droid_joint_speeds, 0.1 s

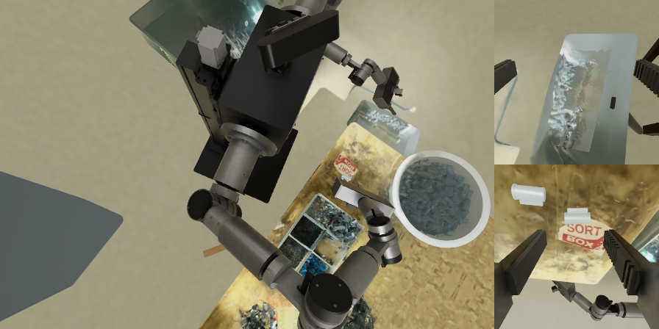R joints 30 78 -43 -90 146 39 133, 445 -115 87, 1 43 -90, -100 2 0, 45. L joints -80 -87 103 -102 17 45 -21, 603 406 -185, 76 4 -65, 3 -100 -2, 92. Torso joints 621. Base. Head -40 52. Camera 154 -343 972, -7 17 -98, 92 40 0

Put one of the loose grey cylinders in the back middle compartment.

[-0.12, 0.58, -0.15, 0.23, -0.07, -0.13, 0.34, 0.50, 0.00, 0.00, 0.00, 0.00, 0.00, 0.00, 0.00, 0.00, 0.000, 0.000, 0.000, 0.00, 0.00, 0.00]
